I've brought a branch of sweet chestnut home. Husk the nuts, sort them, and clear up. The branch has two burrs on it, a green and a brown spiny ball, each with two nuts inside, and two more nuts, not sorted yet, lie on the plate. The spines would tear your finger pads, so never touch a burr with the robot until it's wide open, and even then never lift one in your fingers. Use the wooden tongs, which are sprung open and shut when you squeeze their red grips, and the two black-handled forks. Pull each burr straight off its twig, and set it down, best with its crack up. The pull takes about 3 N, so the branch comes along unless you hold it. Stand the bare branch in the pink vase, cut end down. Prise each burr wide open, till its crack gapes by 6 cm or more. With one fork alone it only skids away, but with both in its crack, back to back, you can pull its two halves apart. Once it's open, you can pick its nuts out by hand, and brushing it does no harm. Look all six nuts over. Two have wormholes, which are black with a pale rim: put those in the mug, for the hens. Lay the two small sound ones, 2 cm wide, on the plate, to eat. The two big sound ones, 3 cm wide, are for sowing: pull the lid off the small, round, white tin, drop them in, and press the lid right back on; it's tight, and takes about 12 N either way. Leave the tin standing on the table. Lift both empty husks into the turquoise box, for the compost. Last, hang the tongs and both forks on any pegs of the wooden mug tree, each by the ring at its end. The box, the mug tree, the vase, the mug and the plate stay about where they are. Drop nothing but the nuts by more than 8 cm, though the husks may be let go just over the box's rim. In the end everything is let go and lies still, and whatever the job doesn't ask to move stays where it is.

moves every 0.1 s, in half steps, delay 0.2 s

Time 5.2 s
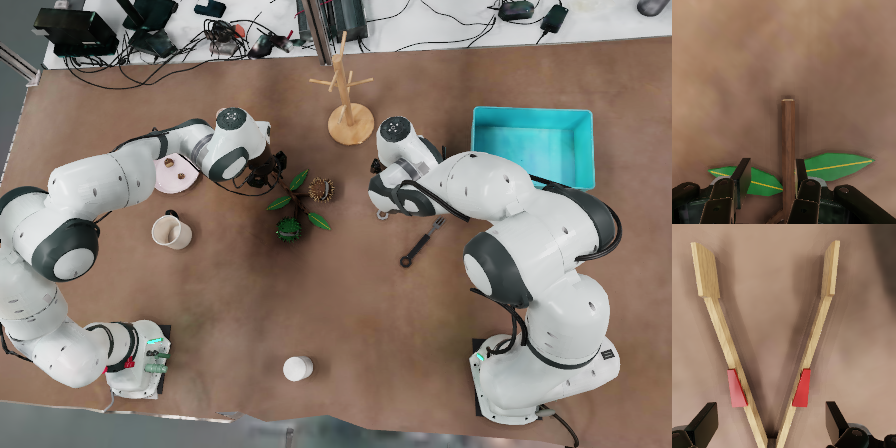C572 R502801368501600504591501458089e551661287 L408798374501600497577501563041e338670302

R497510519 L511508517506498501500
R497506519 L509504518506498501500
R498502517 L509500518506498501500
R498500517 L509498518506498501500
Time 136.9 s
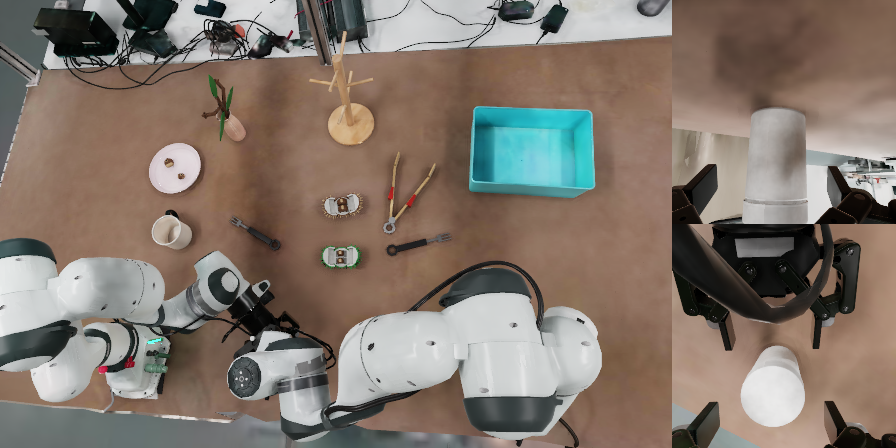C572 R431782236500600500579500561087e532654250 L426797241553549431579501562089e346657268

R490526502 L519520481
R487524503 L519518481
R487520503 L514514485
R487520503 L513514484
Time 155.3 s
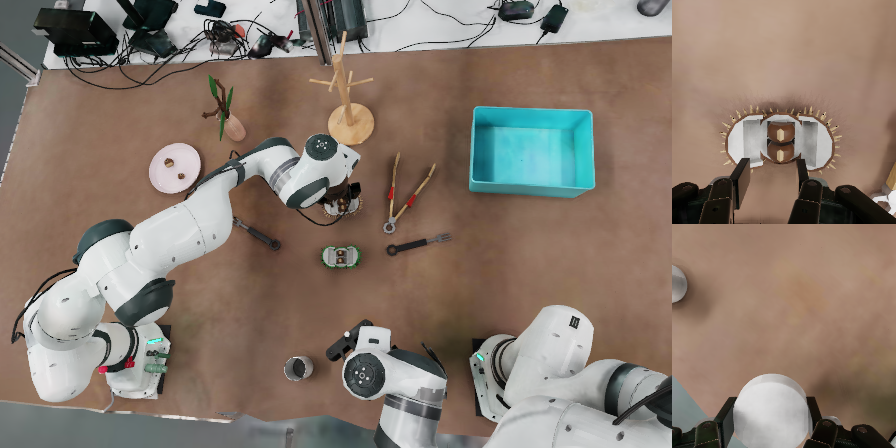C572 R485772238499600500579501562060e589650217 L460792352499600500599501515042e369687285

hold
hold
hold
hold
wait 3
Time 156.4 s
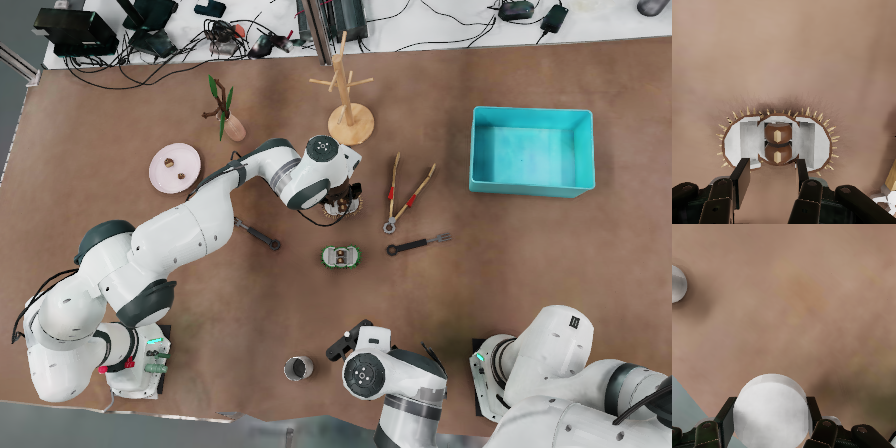C572 R485772238499600500579501562060e589650217 L461793352499600501599501514042e370688285

L502534496
L502534496
L503530495
L503526495
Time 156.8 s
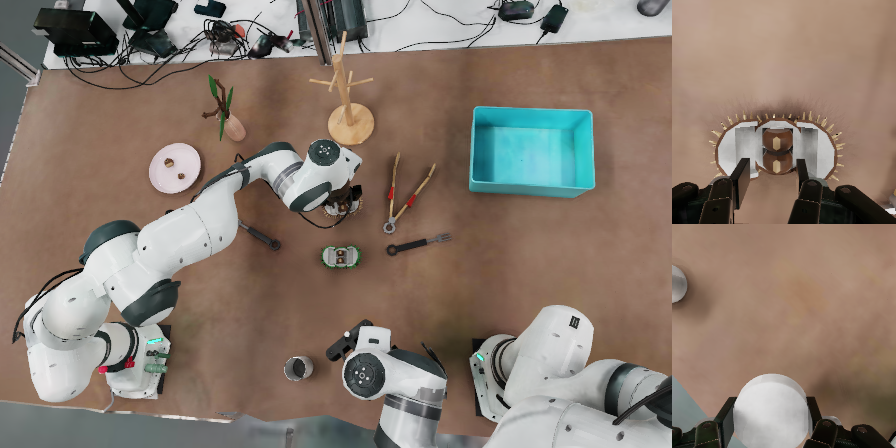C572 R485772238499600500579501562060e589650217 L460798353498600501599501514042e370690285

L504522493
L504520493
L504518493
L504518493
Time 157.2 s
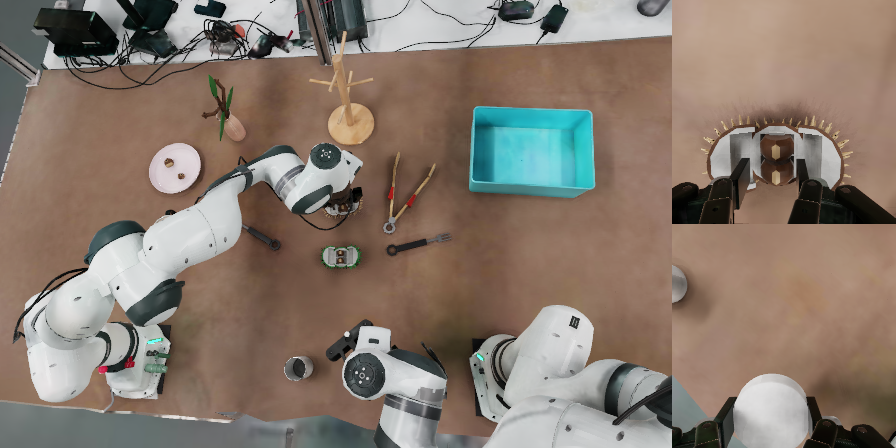C572 R485772238499600500579501562060e589650217 L460802353498600502599502514042e371692286

L505514491
L505510491
L505504491
L506502492
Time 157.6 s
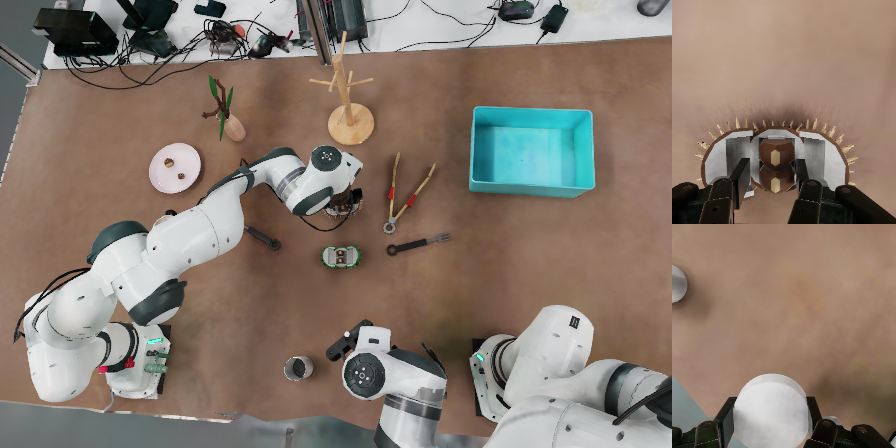C572 R485772238499600500579501562060e589650217 L460804353498600502599502514042e372693286

L506500492
L505500491
L505500491
L505500491
L505500491
L505500491
L505500491
L504500493
L503500495
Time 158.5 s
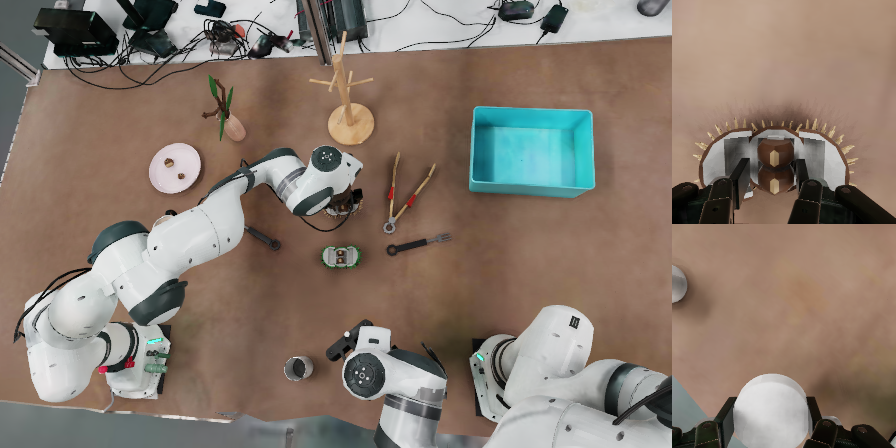C572 R485772238499600500579501562060e589650217 L460805353498600502599502514042e372693286

hold
hold
hold
hold
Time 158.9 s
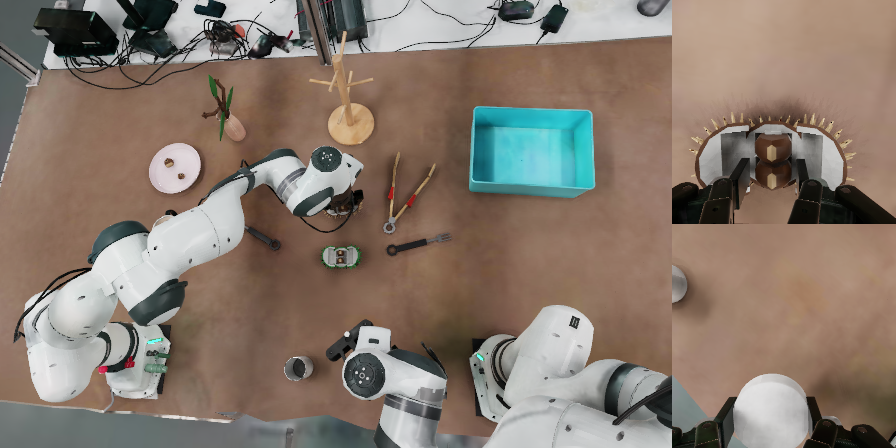C572 R485772238499600500579501562060e589650217 L461805352499600501599501514042e372693286

hold
hold
hold
hold
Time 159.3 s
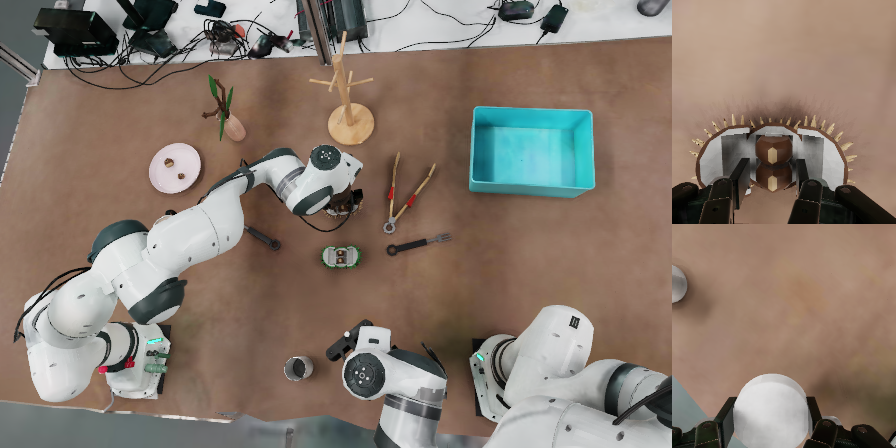C572 R485772238499600500579501562060e589650217 L461805352499600500599501514042e372693286

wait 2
L498500499500500500460
L498500499500500500460
L498500499500500500462
L498500499500500500471
L498500499500500500471
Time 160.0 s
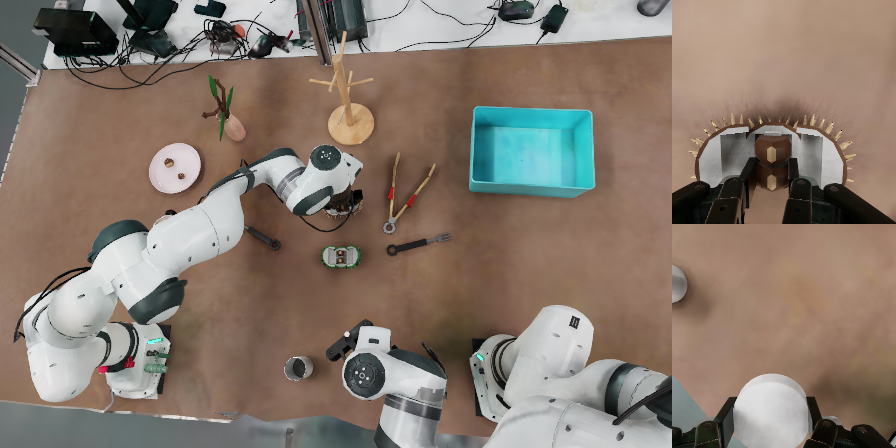C572 R485772238499600500579501562060e589650217 L461805352499600500599501514029e372693286

L498500499500500500471
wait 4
L498474499
L498450499
L498428499
L495414497
L487412486
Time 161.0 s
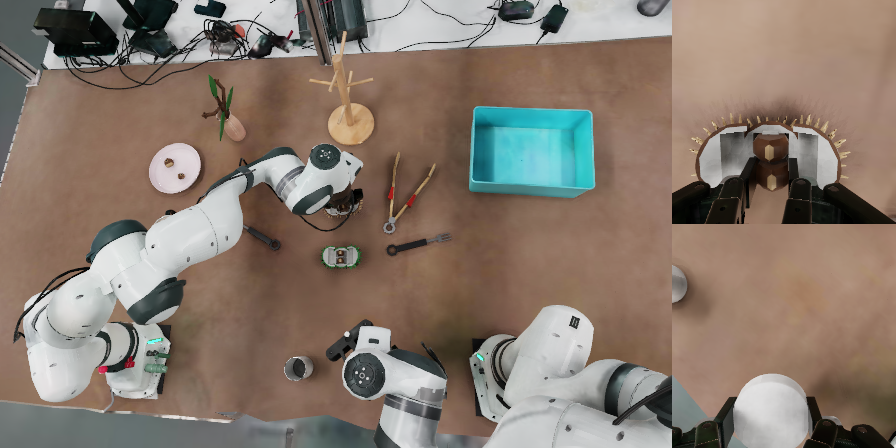C572 R485772238499600500579501562060e589650217 L462802352501600501599499514029e371692286

L481416481499500506490
L471430456499500506490
L463444432500500509490
L460464437500500509490
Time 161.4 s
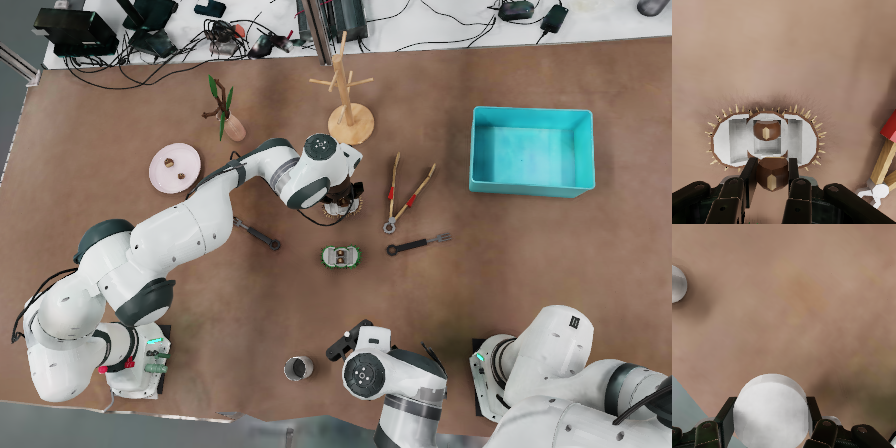C572 R485772238499600500579501562060e589650217 L463790352503600500599497514029e369686285

L455476425502498510490
L451482421503498508490
L450486414505496507490
L449484406505496507490
